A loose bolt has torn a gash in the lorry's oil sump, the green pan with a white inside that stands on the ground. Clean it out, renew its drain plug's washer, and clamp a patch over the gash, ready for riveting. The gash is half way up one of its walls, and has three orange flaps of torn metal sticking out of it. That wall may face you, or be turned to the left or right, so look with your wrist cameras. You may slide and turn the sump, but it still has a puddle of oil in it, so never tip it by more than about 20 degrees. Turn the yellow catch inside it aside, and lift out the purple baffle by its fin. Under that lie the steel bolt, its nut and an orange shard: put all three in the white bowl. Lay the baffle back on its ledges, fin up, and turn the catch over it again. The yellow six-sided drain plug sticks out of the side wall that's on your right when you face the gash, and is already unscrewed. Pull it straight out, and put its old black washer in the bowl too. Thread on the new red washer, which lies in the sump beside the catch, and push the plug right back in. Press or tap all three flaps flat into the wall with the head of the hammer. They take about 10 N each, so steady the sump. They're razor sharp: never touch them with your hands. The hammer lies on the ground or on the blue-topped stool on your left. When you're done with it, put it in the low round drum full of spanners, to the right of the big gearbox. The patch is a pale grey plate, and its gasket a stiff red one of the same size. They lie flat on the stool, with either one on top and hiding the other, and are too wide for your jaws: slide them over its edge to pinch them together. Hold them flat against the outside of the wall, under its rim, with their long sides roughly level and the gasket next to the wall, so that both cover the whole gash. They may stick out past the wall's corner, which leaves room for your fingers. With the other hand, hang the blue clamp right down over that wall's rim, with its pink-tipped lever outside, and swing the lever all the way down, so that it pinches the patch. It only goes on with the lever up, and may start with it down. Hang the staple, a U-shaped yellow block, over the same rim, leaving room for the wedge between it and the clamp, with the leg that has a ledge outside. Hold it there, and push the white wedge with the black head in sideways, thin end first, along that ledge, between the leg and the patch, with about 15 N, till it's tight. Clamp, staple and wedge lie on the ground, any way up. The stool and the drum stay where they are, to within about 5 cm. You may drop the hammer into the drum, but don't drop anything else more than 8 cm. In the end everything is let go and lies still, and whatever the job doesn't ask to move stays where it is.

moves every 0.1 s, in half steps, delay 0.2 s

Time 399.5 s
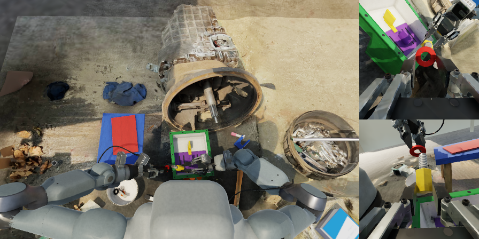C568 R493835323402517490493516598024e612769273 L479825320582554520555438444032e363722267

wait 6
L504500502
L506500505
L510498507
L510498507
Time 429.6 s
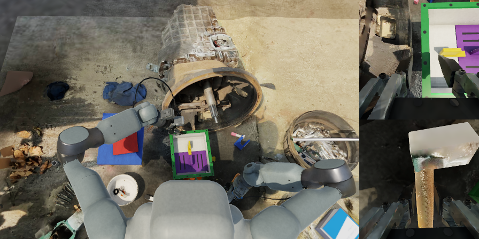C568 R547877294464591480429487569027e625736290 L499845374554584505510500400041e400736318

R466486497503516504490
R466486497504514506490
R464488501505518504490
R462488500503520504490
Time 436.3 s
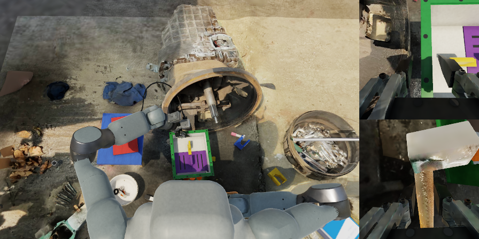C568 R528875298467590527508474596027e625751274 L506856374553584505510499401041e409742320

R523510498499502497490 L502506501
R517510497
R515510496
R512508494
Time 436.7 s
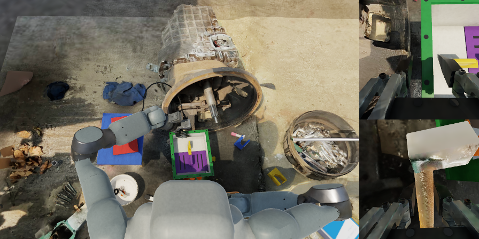C568 R530875298467590527509474596027e626750274 L506857374553584505510499401041e409743320

R512508494
R512508494
R512508494
R507506495
R504502495
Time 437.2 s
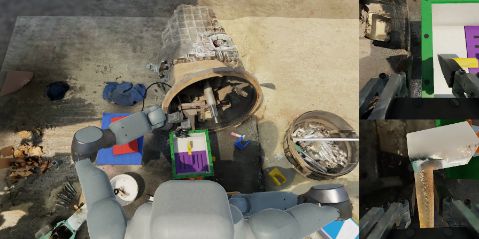C568 R531876298468591527509474596027e626750274 L506857374553584505510499401041e410743320

hold
hold
hold
hold
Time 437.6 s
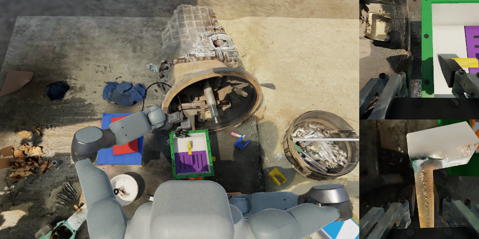C568 R532876298469591527509475596027e626750273 L506857374553584505510499401041e410743320

L500500500500500500460
L500500500500500500460
L500500500500500500472
L501500503500500500485
L501500503500500500485
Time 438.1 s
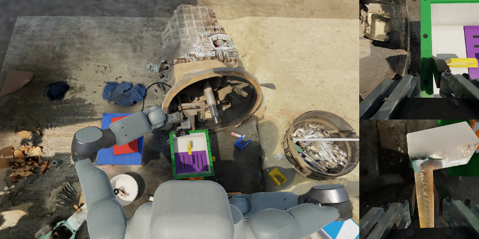C568 R532876298469591527509475596027e626750273 L506857374553584504510499401016e410743320

L501500503500500500485
R497500505
R497500512
R496500522
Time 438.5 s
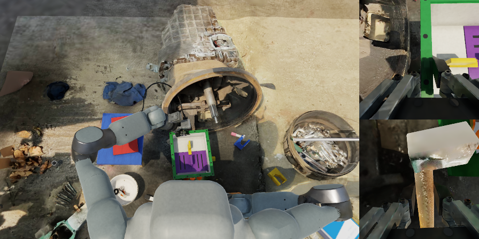C568 R532876297469591527509475596027e626750274 L506857374554584504510499400016e410743320

R497500534
R497498534
R498498537
R496500536
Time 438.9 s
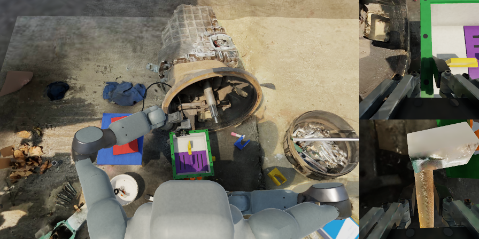C568 R531876301469591526508475597027e625750275 L506857374554584504510499400016e410743320

R495498542
R496498545
R496498531
R498498532e492496521
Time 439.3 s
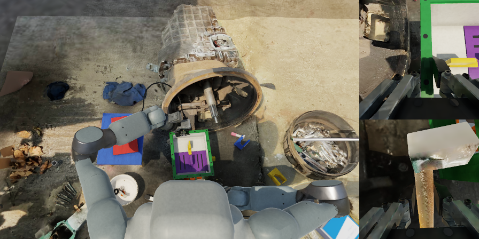C568 R531877305468592525508476597027e625750277 L506857374554584504510499400016e410743320

R499498535e493494523
R500496533
R501496529
R502496514
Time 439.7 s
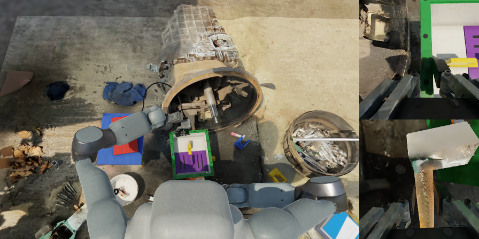C568 R530877306468592524508477597027e624750280 L506857374554584504510499400016e410743320

R504496502
R504496491
R504498478
R503498470
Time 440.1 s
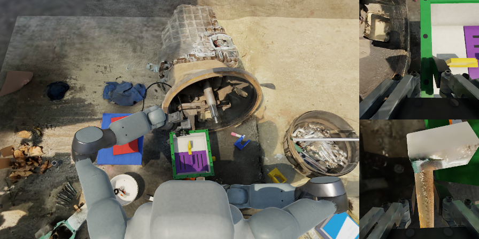C568 R531876306468591527509475596027e624750279 L507857374554584504510499400016e410743320

R504500469
R502500472
R489500481
R477500489
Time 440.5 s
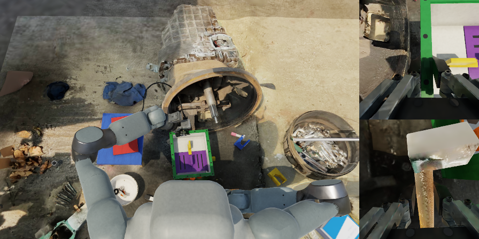C568 R531876301468591527509474596027e625750277 L507857374554584504510499400016e410743320

R467498495
R466494497
R467494500e482514520
R469494500e482512523
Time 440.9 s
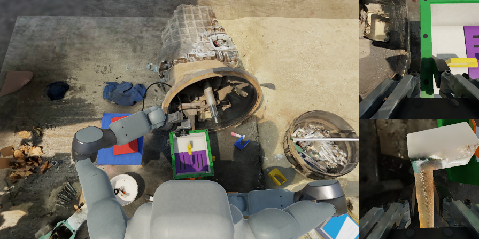C568 R527876298469591526508475597027e623752278 L507857374554584504510499400016e410743320

R480494515
R491496529
R496498531
R496496536
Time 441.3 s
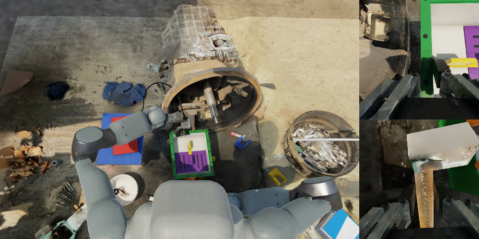C568 R523876299469591526508476597027e621754281 L507857374554584504510499400016e410743320

R495494538e491492527
R496496531e491490527
R496494531
R497496530
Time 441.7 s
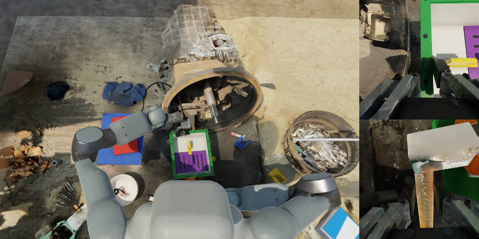C568 R522875304469591526509476597027e620753284 L507857374554584504510499400016e410743320

R498496528
R497496530
R496496527e491492524
R496496522e491492522
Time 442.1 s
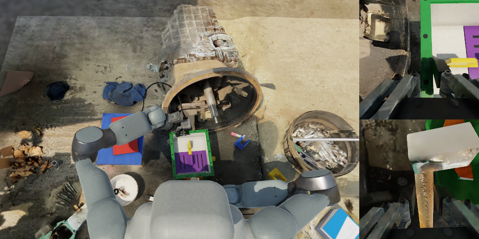C568 R523875306469591526508476597027e619752287 L507857374554584504510499400016e410743320

R496496518
R498498504
R500500491
R501500480
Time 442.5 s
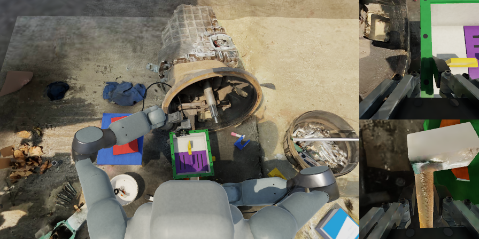C568 R523875307469591526508475596027e619751288 L507857374554584504510499400016e410743320

R500502471
R499502471
R500502471e497500507
R501502474e495498511
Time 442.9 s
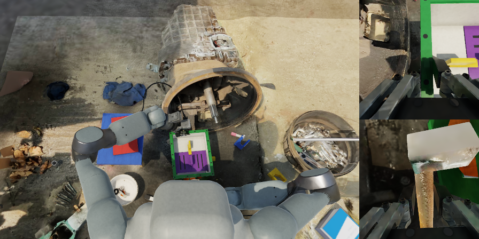C568 R523875302469591527509475596027e619752287 L507857374554584504510499400016e410743320

R486500482
R474500490
R466498492
R466496497
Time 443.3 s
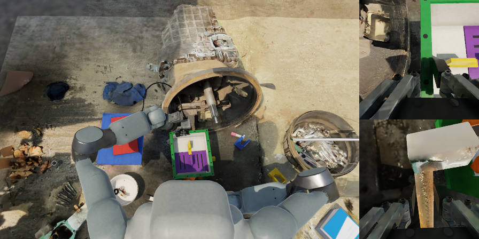C568 R522876298469591526508475596027e617753288 L507857374554584504510499400016e410743320

R467496500e474512527
R467496500e471508533
R477496516
R490496531
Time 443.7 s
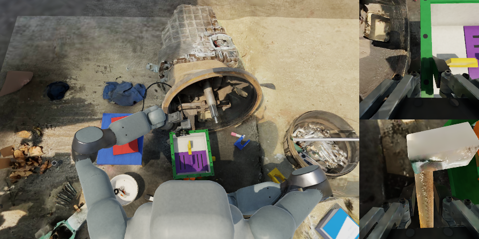C568 R515876296469591526509476597027e613755292 L507857374554584504510499400016e410743320

R497498534
R495498538e485486531
R492498536e480484537
R493498543
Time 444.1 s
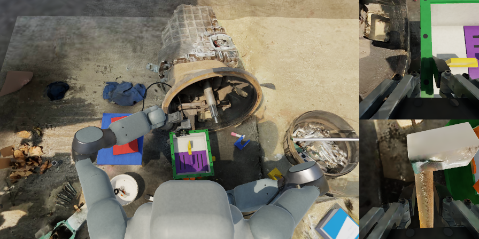C568 R515876300469592525509476597027e611754295 L507857374554584504510499400016e410743320

R495498542
R497500530
R495498529e483486527
R496498536e479482534
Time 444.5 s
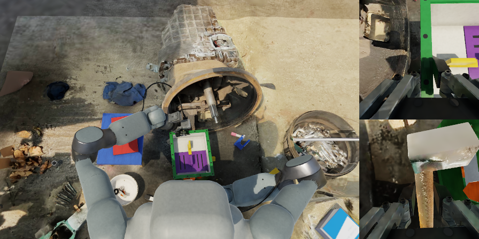C568 R514876304469592525508477597027e608752301 L507857374554584504510499400016e410743320

R497498534
R499496530506502501490
R501496516504502500490
R503496504
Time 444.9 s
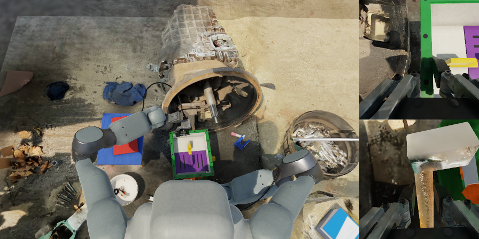C568 R513876305468592524508477597027e607750303 L507857374554584504510499400016e410743320

R503496493
R502498481e491500509
R500498473e487498514
R496498476
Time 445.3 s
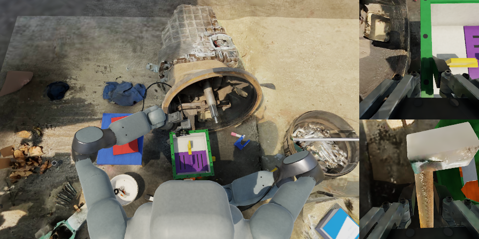C568 R515876302469592526509476597027e607751303 L507857374554584504510499400016e410743320

R495496482
R496498485
R498498486e486498515
R500498487e482494520
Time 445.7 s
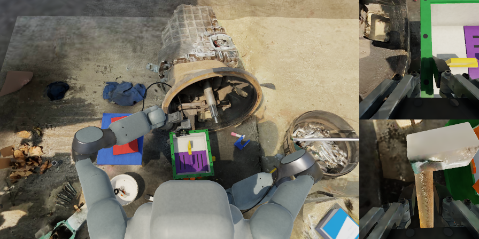C568 R515876298469591526509476597027e605751304 L507857374554584504510499400016e410743320

R497496488
R498496490
R497496492
R497498492e483496516
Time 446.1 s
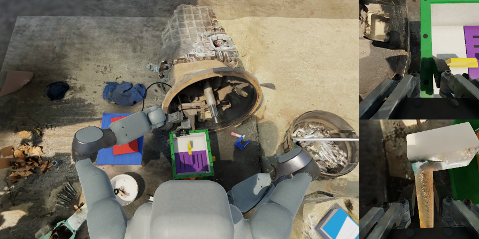C568 R515876295469592526509476597027e603750306 L507857374554584504510499400016e410743320

R497498492e479496521
R496496494
R498496495
R495496496
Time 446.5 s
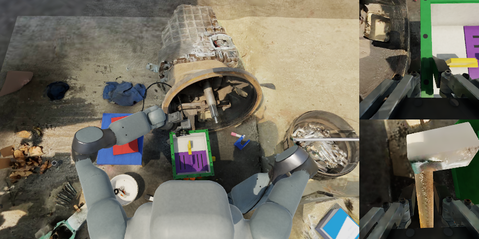C568 R516875293469592526509476597027e602750308 L507857374554584504510499400016e410743320

R496498494e481498515
R499498493e478498518
R496498494
R498498495
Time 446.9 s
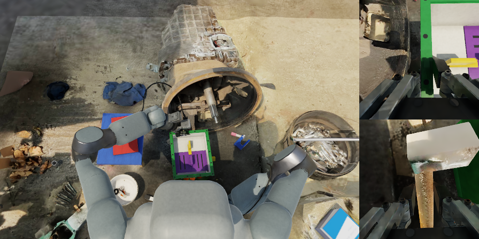C568 R516875291469592526509476597027e600750309 L507857374554584504510499400016e410743320

R496496494
R496498494e483500512
R497498496e485498513
R496498500
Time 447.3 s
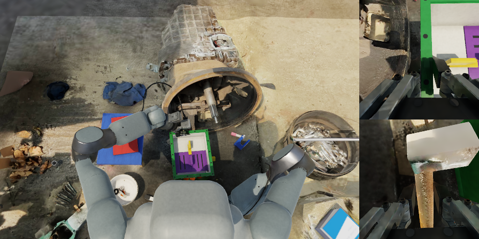C568 R516875290469591526509475596027e599750310 L507857374554584504510499400016e410743320

hold
R497498501
R497498501
R497498501
R497500501
hold
R492504531
R489508559
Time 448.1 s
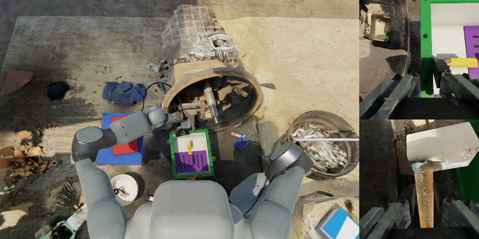C568 R516875289469591526509475597027e597749312 L507857374554584504510499400016e410743320

R491506569
R497502561
R499502548
R497502547
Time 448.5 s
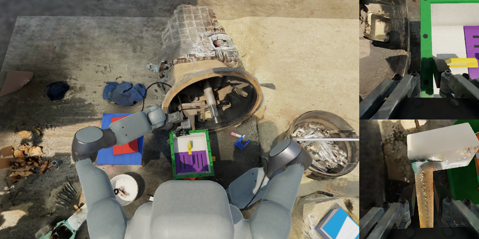C568 R514876299468592525508476597027e596746314 L507857374554584504510499400016e410743320

R497500547
R500500533
R500500527
R500500529
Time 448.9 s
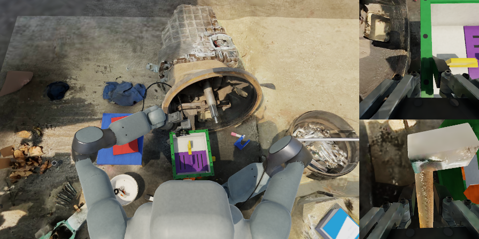C568 R513876305468591525508476597027e595744315 L507857374554584504510499400016e410743320

R500500533
R499500535504502500490e488490512
R499500539506502501490e488490512
R502498543507502499490
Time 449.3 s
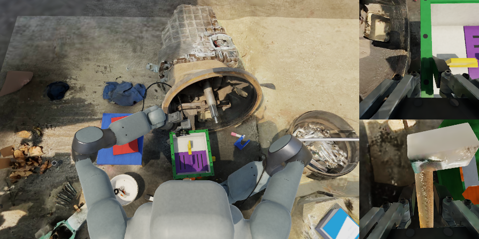C568 R513876305468592523508478597027e595743316 L507857374554584504510499400016e410743320

R503498544507502499490
R502498543507502499490
R501498538507504499490
R502496537506504501490
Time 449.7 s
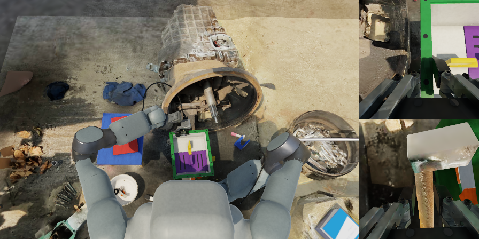C568 R512876307468592523507478597027e593742318 L507857374554584504510499400016e410743320

R502496537506502501490
R502496537507502499490
R502496537507502499490
R502496537507504499490
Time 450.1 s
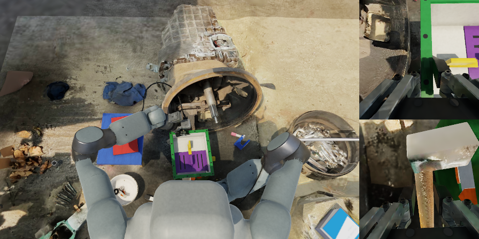C568 R512877307468592523507478597027e593742318 L507857374554584504510499400016e410743320

R502496537509504500490
R501496536509502500490
R501496536506502501490
R501496534506502501490
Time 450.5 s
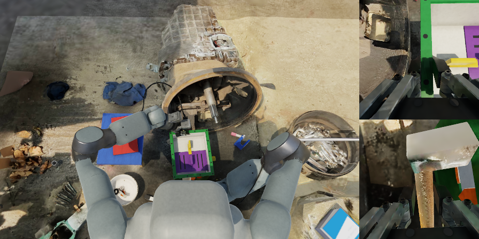C568 R513877307469592523508478597027e593742318 L507857375554584505510499401016e410743320

R501496536506502501490
R501496536508504502490
R501496536509504500490
R501496534507502499490
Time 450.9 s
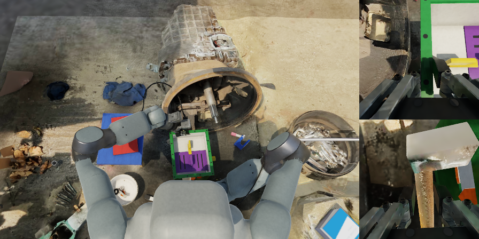C568 R512877307468592523508478597027e593742318 L507857375554584505510499401016e410743320

R501496534507502499490
R501496534506502501490
R501496534506502501490
R501496534506504501490
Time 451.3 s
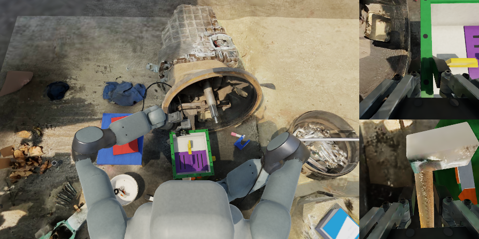C568 R513877307469592523507478597027e593742318 L507857375554584505510499401016e410743320

R501496534507504499490
R501496534507504499490
R501496534508502502490
R501496534508502502490
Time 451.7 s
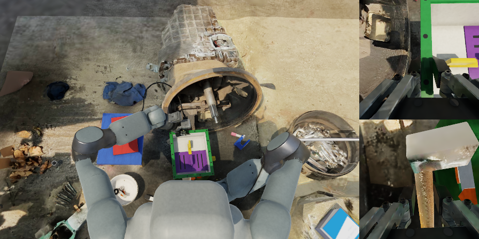C568 R512877307469592523508478597027e593742318 L507857375554584504510499401016e410743320

R501496534506504501490
R501496534507504499490
R501496534507502499490
R501496534507502499490
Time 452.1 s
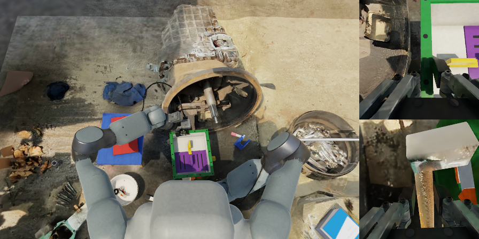C568 R512877307468592523508478597027e593742318 L507857375554584504510499401016e410743320

R501496534506502501490
R505496504506502501490
R508496475506504501490
R507496472
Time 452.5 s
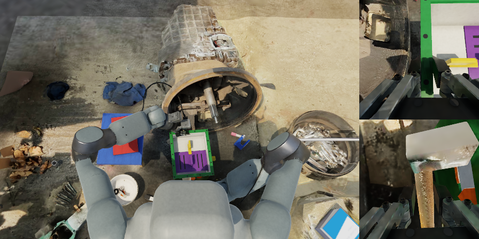C568 R513876307468592525508477597027e594743317 L506857375554584504510499401016e410743320

R518500458
R530500457
R549504472
R557506492
